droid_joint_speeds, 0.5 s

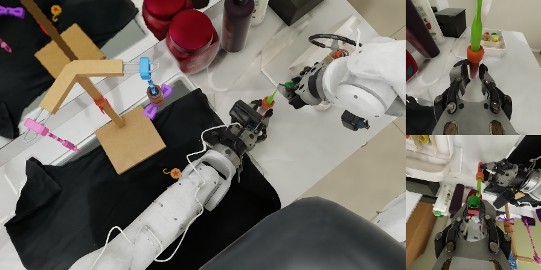R joints -80 63 74 -142 -136 -6 -18, 310 -312 228, 37 4 -93, -31 95 -8, 26. L joints 30 -95 19 -64 27 6 18, 332 -286 62, 25 -95 -19, -97 -26 2, 20. Camera 211 -7 980, 17 -13 -98, -61 -79 0

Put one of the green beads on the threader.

[-0.03, 0.00, 0.06, 0.03, 0.02, 0.00, -0.02, 1.00, 0.00, 0.00, 0.00, 0.00, 0.00, 0.00, 0.00, 1.00]
